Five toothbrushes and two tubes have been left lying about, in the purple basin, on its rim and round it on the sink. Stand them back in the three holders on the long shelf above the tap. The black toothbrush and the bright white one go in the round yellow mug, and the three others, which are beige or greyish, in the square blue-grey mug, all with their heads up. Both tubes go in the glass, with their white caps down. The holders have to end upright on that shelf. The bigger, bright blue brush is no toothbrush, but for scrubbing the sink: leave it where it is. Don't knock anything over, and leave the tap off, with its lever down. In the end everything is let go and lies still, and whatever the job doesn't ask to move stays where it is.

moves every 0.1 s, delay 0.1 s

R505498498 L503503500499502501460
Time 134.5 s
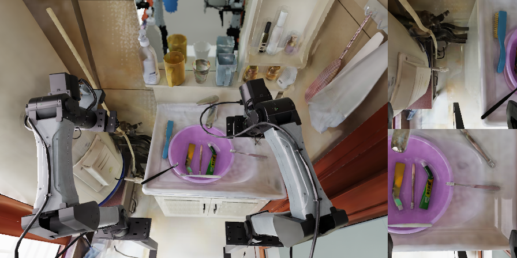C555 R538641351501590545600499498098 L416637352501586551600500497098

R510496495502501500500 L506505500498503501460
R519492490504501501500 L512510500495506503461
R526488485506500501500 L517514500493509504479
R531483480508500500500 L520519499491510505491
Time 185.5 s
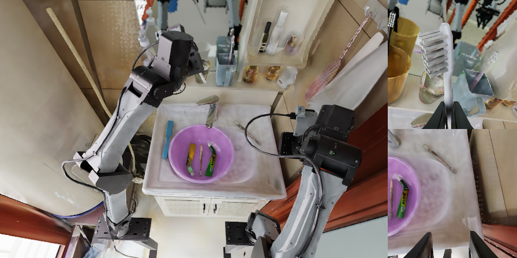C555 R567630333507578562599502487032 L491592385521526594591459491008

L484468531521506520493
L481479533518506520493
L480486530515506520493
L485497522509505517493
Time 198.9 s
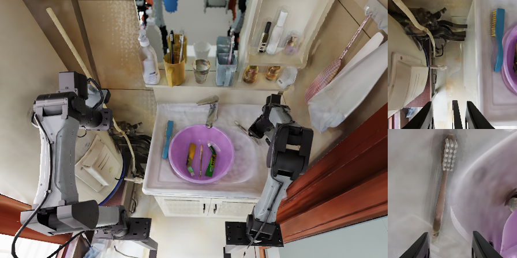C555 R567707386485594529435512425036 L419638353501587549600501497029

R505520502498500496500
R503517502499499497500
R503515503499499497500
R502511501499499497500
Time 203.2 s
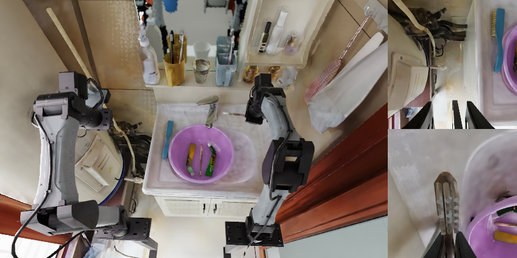C555 R558675387501592540477539411010 L419638353501587549600501497029

R504437503513484477491
R505440501512485476491
R505444498510486475491
R505447496509487474491
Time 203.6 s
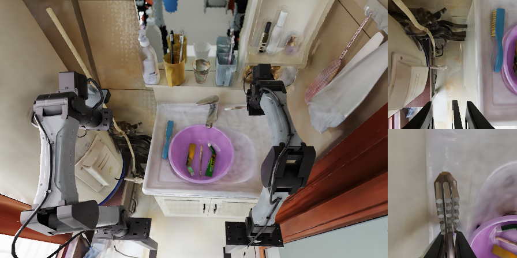C555 R560660391514585550505550414010 L419638353501587549600501497029

R504449496508488474491
R504449496507489473491
R504448494506489473491
R503447491506489473491
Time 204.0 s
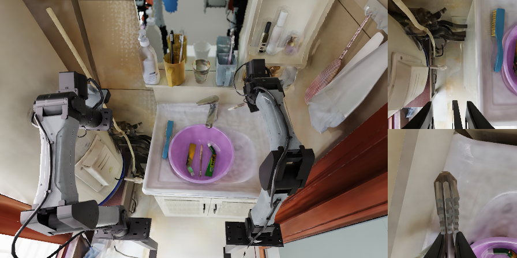C555 R560652392527579555526549417010 L419638353501587549600501497029

R503445486504489473491
R502442482504489474491
R501438481504488474491
R500437481504488474491
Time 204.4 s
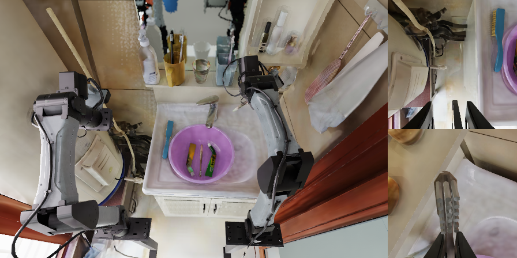C555 R559641391541569559551537422010 L419638353501587549600501497029

R494432480504487475491
R489429478504486476491
R485423480507484478491
R483420481509482479491
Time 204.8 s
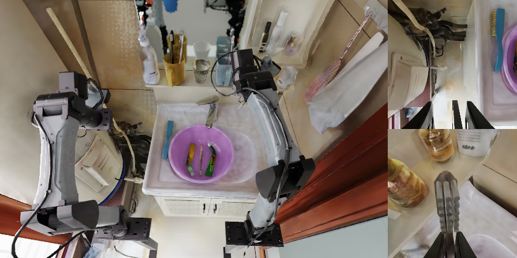C555 R554625389547558566569522432010 L419638353501587549600501497029

R487418481510480481491
R490418480510479483491
R493420483511478486491
R490423485512476488491
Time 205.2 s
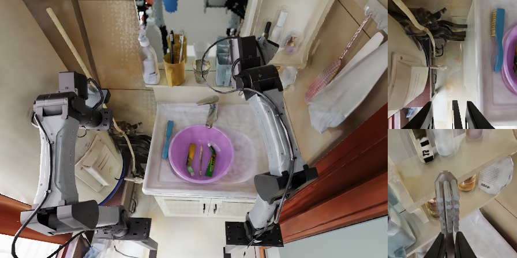C555 R549607388543545578583514446010 L419638353501587549600501497029

R485432492513475489491
R481440500513474489491
R471456507511474490491
R463467511510474491491
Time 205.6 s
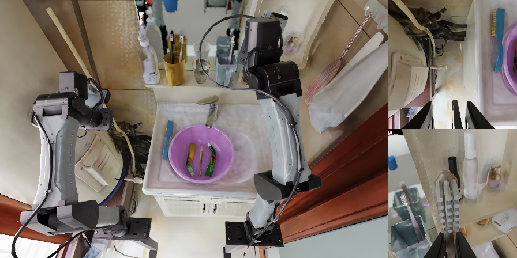C555 R545583386529528591594511466010 L419638353501587549600501497029

R466479508506478493491
R466486513505478493491
R464486519507476494491
R468488517506478496491
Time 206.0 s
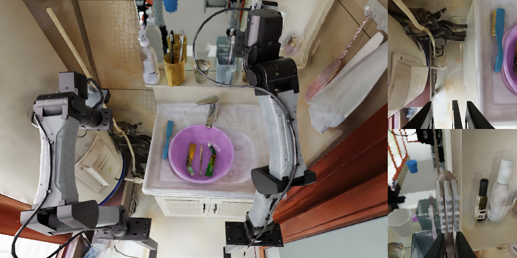C555 R536576393512518598599505487010 L419638353501587549600501497029

R473494520505478496491
R480493522506479497491
R485493518506482498491
R486497515505484498491
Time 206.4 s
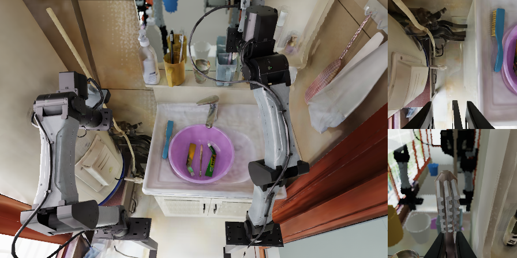C555 R529577402496514599600501504010 L419638353501587549600501497029

R487495511506487498491
R490498509504489498491
R492501507503491498491
R493501505502492499491
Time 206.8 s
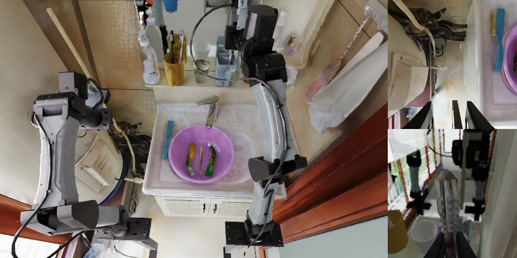C555 R527577408487508599599499513010 L419638353501587549600501497029

R494502503501494499491
R495499502502495500491
R495500504502496500491
R495502505502496499491
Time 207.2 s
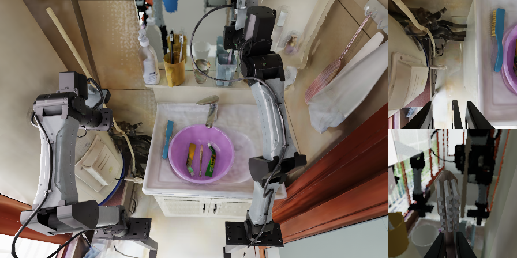C555 R526578410485506599599498515010 L419638353501587549600501497029

R495501505502496499491
R495502502501496499491
R496500499500496500491
R496499498500496500491
